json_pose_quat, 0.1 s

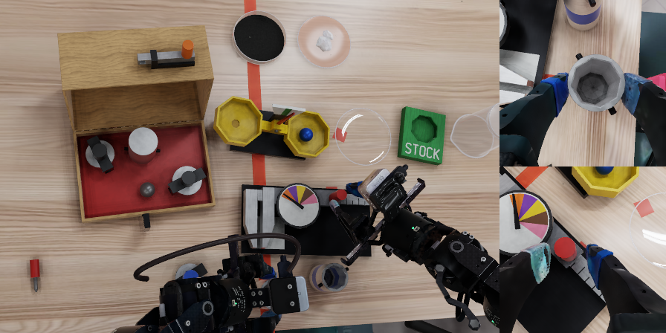R 277 -107 50, 53 47 -71, 67 -74 1, 29. L 139 4 50, 6 -69 -72, -100 -9 1, 43. Camera 152 207 873, 20 -20 -96, -4 -98 20
{"right": {"position": [0.277, -0.107, 0.050], "rotation": [0.133, -0.862, -0.332, -0.359], "gripper": 0.029}, "left": {"position": [0.139, 0.004, 0.050], "rotation": [0.256, 0.687, -0.623, 0.273], "gripper": 0.043}}

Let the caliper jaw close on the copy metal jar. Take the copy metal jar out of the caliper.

{"right": {"position": [0.269, -0.111, 0.059], "rotation": [0.138, -0.861, -0.332, -0.359], "gripper": 0.030}, "left": {"position": [0.142, -0.001, 0.049], "rotation": [0.260, 0.683, -0.621, 0.284], "gripper": 0.000}}
